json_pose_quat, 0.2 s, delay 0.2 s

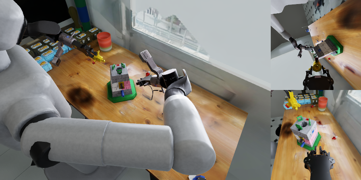R 459 -100 148, 13 75 -65, 99 -17 0, 14. L 367 163 230, 34 -89 -30, 20 38 -90, 42. Camera 49 -447 735, 45 43 -78, 69 -73 0
{"right": {"position": [0.459, -0.100, 0.148], "rotation": [0.270, -0.694, -0.585, -0.321], "gripper": 0.014}, "left": {"position": [0.367, 0.163, 0.230], "rotation": [0.198, -0.014, 0.806, -0.558], "gripper": 0.042}}

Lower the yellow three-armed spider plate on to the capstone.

{"right": {"rotation": [0.270, -0.693, -0.586, -0.321], "gripper": 0.015}, "left": {"position": [0.373, 0.141, 0.255], "rotation": [0.228, 0.137, 0.791, -0.550], "gripper": 0.000}}
